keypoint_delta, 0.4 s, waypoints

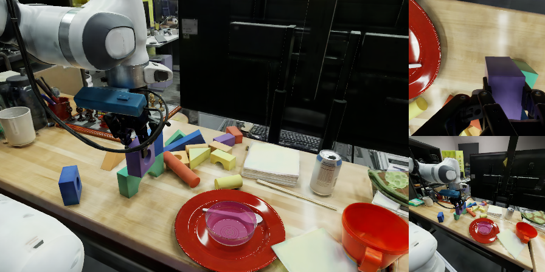R -151 350 562, 1 100 0, -95 0 30, 35. Camera 522, 1 48 88, 100 -2 0

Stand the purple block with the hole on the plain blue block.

R507438536465499508531499490
